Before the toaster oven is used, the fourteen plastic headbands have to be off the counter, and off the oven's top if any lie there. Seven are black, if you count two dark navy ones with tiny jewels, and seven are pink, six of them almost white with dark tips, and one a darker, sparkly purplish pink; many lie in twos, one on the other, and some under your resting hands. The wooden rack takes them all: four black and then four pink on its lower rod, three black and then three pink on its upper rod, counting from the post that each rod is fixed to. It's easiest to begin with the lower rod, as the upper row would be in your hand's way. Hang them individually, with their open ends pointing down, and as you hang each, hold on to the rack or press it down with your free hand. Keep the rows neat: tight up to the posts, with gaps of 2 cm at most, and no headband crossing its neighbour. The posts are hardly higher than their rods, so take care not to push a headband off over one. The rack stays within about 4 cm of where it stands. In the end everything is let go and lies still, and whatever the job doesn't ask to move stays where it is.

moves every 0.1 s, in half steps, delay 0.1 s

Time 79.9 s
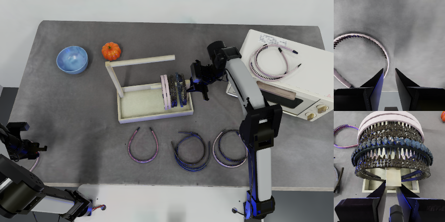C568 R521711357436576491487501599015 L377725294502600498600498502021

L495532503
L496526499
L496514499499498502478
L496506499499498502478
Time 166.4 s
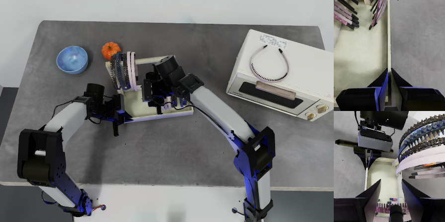C568 R481692345434572521493466594039 L466726332564577508514499401005

R574436518477538513500 L498504499
R584428526468552521500
R590426532461564527484
R590424532458568530484
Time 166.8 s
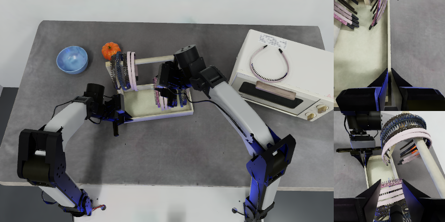C568 R492681348434570527514476596039 L466726332564577508514499401005

R588426527457568534491
R590428522457566534500
R589432517458566537500
R590436513460566539500
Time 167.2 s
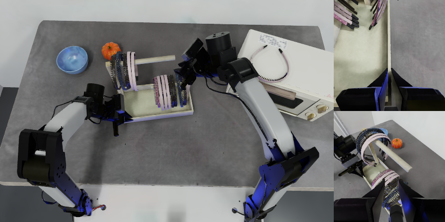C568 R512665355435564541559509580024 L466726332564577508514499401005

R589440511459564541500
R588442508459564541500
R588446502460564544500
R587448498461562546500
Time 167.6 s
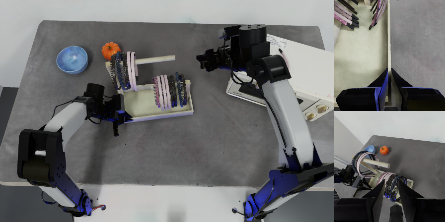C568 R527654357438560551578539549024 L466726332564577508514499401005

R585452497461562546500
R583460496461560548500
R580464495461560548500
R580466493463560549500
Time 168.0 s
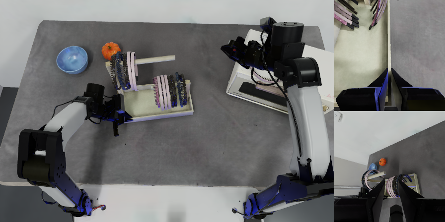C568 R544645357444556561573568506024 L466726332564577508514499401005

R578472492464560551500
R578476492464560551500
R576482494463558553500
R576488494463558553500
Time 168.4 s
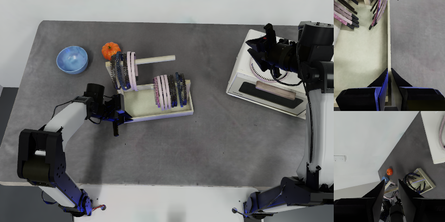C568 R561638356452553570538584462024 L466726332564577508514499401005

R575498496465558554500
R574504499465556554500
R573516503463556553500
R573524508461556554500 L498504499
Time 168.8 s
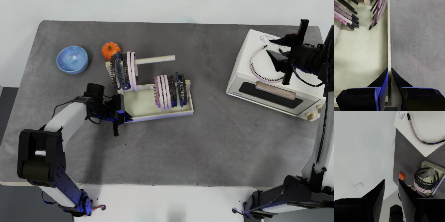C568 R573637355459554574497580440024 L466726332564577508514499401005

R575534510461556554500
R576540513461556554500
R576548513461556552500
R576554513461556552500
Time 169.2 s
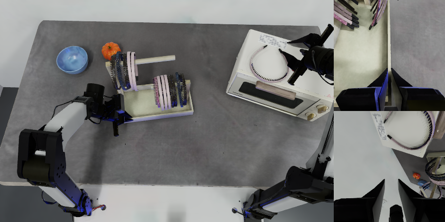C568 R589643357467559573446552434024 L466726332564577508514499401005

R577560511461556554500
R577564511463556555500
R570564511465554549500 L498504499
R562562510468550546500
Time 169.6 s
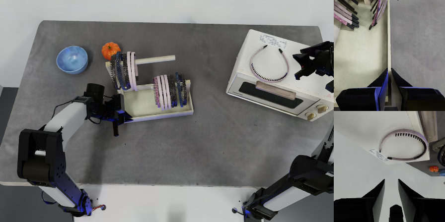C568 R602653360470565570417519448024 L466726332564577508514499401005

R539560517477536532500 L498504499
R519554525484524522500
R501542528491512509500
R496534524495508503500
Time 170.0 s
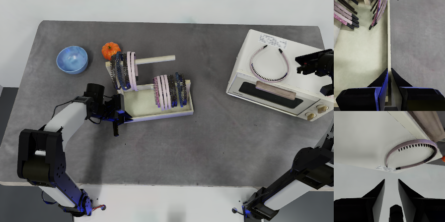C568 R610664363471568567406491468024 L466726332564577508514499401005

R497522514 L498504499
R503512505 L498504499
R504504499
R505506497
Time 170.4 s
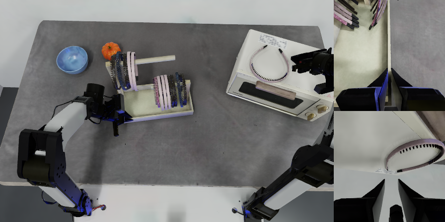C568 R609667366472568567405490470024 L466726332564577508514499401005

R505506497
R503504497
R503504499
hold
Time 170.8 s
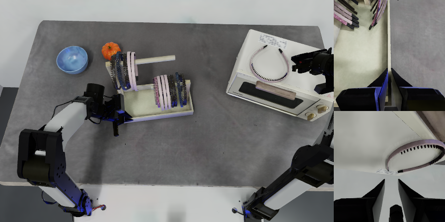C568 R609667366473569567405491471024 L466726332564577508514499401005

L498504499
hold
hold
R502508507500496500500
R504516514500494500500
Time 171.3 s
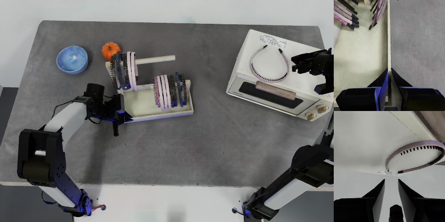C568 R609667366473570567405491471024 L466726332564577508514499401005

R502534526501490498500
R501544536501488498500
R494538536503492499500
R491528528
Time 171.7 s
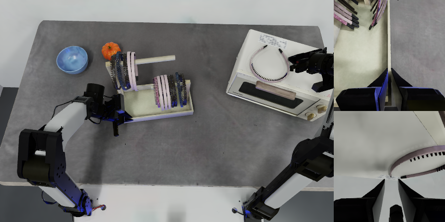C568 R610674370471571564406491467024 L466726332564577508514499401005

R491516522 L498504499
R495518522
R496522518
R495520515
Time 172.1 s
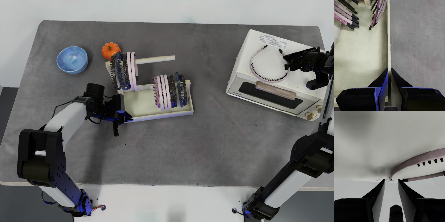C568 R608677374470570565406491466024 L466726332564577508514499401005

R497512509500500500476
R500508506500500500476
R501506503500500500488
R501506503
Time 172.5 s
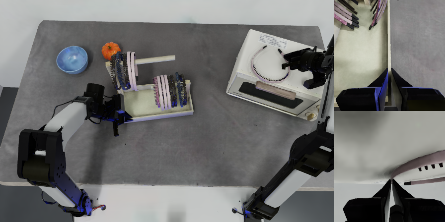C568 R607679375470570565406491466002 L466726332564577508514499401005

R501506503
R501506503
R502500501 L498504499
R500494500
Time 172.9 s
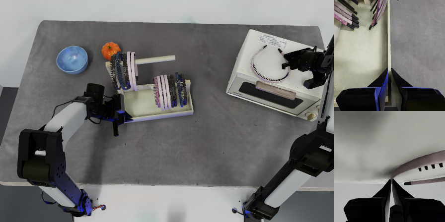C568 R607679376470569565406492466002 L466726332564577508514499401005

R500480494 L498504499
R499466489
R500458481
R501458473 L498504499
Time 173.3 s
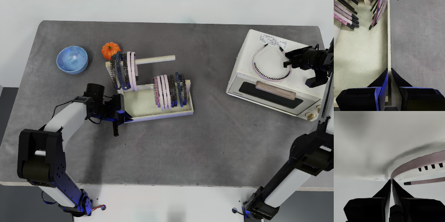C568 R607676375470570565406491466002 L466726332564577508514499401005

R500466475 L498504499
R498470480
R497482489
R498490493
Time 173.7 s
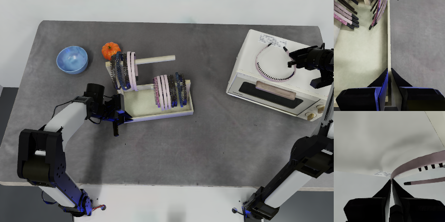C568 R608671372470570564406491467002 L466726332564577508514499401005

R499490497
R499490497
R499490497
R499490497
R499490497
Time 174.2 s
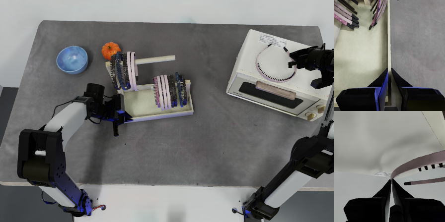C568 R608670371470570564406491466002 L466726332564577508514499401005

R498494499
L498504499
hold
L498504499
